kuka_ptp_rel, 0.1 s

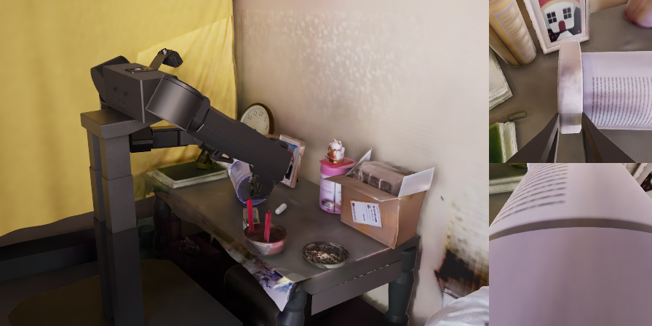R joints -55 7 107 -52 -64 6 -5, 487 114 42, 36 78 -51, 91 -40 2, 47. L joints 17 -38 -22 83 40 -13 -37, 506 287 125, 70 -32 -64, -42 -91 0, 24. Camera -668 -1435 870, 55 76 -34, 81 -59 0

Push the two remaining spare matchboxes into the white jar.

R: PTP_REL {A1 0.01, A2 -0.03, A3 0.14, A4 0.15, A5 -0.21, A6 -0.02, A7 -0.13}
R: GRIP(61.8)
L: GRIP(0.0)
